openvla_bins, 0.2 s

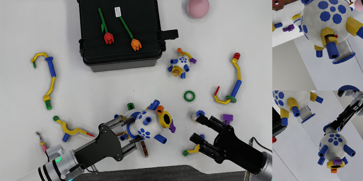R 134 82 700, -86 -51 -2, -34 60 -72, 52. L -9 90 771, 87 -47 14, -45 -88 -17, 42. Camera 977, 0 -27 -96

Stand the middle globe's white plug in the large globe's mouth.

128 128 128 128 128 128 216 127 128 128 128 128 128 0
